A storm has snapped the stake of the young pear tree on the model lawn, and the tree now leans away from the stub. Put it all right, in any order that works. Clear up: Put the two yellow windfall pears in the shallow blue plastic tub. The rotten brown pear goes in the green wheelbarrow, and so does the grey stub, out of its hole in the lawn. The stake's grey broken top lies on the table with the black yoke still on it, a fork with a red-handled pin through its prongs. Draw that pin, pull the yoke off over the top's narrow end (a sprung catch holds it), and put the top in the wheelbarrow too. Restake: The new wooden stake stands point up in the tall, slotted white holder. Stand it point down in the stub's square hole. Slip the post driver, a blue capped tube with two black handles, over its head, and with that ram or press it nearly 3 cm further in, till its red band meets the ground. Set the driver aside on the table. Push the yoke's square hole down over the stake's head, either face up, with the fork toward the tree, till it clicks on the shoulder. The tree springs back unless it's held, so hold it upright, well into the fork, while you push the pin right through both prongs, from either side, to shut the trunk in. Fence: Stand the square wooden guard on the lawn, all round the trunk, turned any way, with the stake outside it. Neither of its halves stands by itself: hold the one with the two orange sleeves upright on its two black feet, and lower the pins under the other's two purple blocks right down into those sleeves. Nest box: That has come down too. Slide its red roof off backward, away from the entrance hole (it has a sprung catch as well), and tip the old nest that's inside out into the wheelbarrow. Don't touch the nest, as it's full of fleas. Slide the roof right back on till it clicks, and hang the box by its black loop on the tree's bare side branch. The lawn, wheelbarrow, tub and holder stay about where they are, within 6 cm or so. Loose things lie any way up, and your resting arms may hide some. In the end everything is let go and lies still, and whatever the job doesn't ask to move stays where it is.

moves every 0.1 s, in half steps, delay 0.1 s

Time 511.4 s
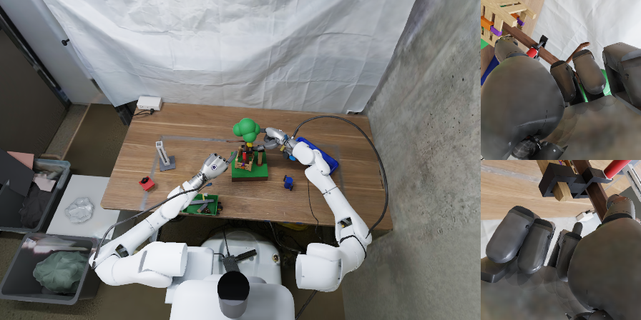C559 R521761432427568496504499400049e606742317 L488766411527558577541421545081e390743292

R498494500 L455510491492490494500
R498498500 L441510489487486491500
L425514488485482489500e476460467
L455508491492490494500
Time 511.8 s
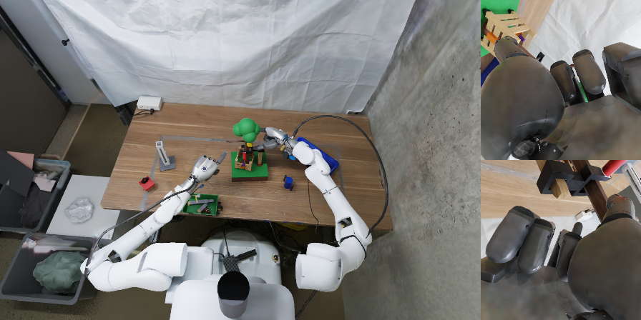C559 R521761432427568496505499400049e606742317 L476769409524562574531423555081e386739286

L457510490492492494500
L443510489487488491500
L425512488485482491500
L455506491492490494500
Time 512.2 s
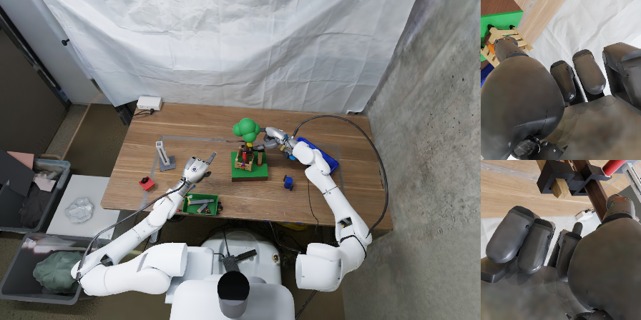C559 R521761432427568496505499400049e606742317 L466771408522567571521426564081e383733281

L455508491492490492500
L441510489487486489500
L427514488485482489500
L455506493492490494500
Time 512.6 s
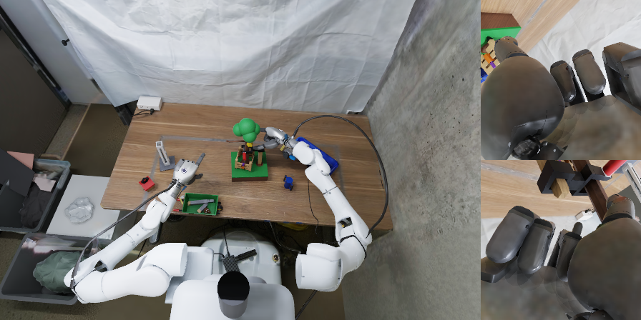C559 R521761432427568496505499400049e606742317 L454773406520571567509430571081e382730275

L455506493492490494500
L441510489487486491500
L425514488485484489500
L425512488485484489500
